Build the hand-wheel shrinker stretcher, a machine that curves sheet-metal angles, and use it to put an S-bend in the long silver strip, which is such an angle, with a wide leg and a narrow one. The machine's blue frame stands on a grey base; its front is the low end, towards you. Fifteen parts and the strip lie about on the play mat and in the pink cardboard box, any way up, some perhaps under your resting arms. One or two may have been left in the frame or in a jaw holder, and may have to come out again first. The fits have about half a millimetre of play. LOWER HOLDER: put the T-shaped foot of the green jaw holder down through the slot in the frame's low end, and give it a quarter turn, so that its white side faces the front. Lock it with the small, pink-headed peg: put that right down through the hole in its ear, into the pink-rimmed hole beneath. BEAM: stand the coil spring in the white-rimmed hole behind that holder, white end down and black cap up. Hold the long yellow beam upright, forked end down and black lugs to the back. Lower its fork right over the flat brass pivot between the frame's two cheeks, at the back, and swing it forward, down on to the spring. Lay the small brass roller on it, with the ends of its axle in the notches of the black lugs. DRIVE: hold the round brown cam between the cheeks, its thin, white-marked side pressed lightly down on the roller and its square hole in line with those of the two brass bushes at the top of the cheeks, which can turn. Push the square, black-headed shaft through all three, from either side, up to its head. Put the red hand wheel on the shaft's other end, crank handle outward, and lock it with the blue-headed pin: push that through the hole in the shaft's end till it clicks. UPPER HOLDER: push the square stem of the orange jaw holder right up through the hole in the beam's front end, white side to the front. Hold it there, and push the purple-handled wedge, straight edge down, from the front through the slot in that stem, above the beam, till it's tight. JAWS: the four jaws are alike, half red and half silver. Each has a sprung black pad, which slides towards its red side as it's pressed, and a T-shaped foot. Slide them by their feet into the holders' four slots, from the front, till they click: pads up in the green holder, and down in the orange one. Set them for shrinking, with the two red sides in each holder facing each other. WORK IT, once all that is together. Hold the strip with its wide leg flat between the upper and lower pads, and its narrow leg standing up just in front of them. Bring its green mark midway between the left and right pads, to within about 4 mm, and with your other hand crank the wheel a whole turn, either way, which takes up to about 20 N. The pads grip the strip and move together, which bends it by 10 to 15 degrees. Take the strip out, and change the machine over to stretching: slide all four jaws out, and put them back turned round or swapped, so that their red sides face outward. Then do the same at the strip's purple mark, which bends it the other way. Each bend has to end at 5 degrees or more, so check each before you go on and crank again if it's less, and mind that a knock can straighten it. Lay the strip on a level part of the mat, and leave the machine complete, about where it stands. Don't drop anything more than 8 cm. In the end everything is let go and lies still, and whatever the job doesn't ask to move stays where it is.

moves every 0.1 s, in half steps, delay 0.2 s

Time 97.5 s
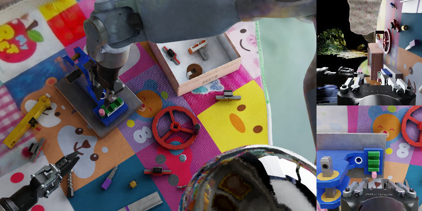C567 R472750356481597483568501427029e567637360 L460748322568512572491599492038e400658228

L498520471479484470500
L497518472480484471500
Re504510502 L497520472481482469500e504518478
Re505510503 L495520473479482468500e503518475
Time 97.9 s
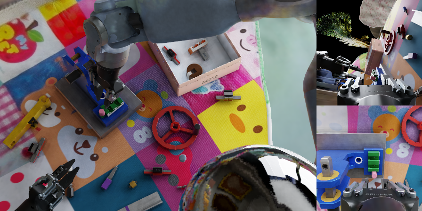C567 R472750356481597483568501427029e567637360 L459752317560509579516596477038e400661226

L495518473479480470500
L496516476480480471500
L499518473480480471500
L499520473480482471500
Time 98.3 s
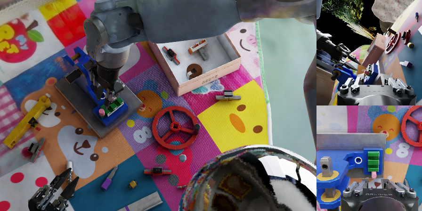C567 R472750356481597483568500427029e567638361 L458756312551509586540586468038e401664223

L499518473482480472500
L497518474482478472500
L499518473480478471500
L497518474480478471500
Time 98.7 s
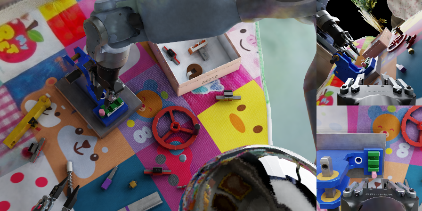C567 R472750356481597483568501427029e567638361 L458759308540511591560571465038e401666222

L498516475482478472500
L498518475481478474500
L498516477481478474500e504504478
L499516478481476474500e505502476
